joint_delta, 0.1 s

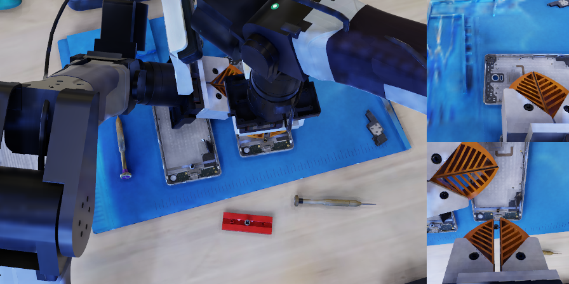R joints 33 103 75 -62 -1 39, 268 -69 56, -1 0 -100, -10 -100 0, 6. L joints -21 126 70 -8 58 59, 348 -63 17, -10 -87 -48, -99 11 -1, 0. Camera 28 71 771, 32 -9 -94, -27 -96 0

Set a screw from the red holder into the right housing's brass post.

R496512485521500497497 L500504503481484505500
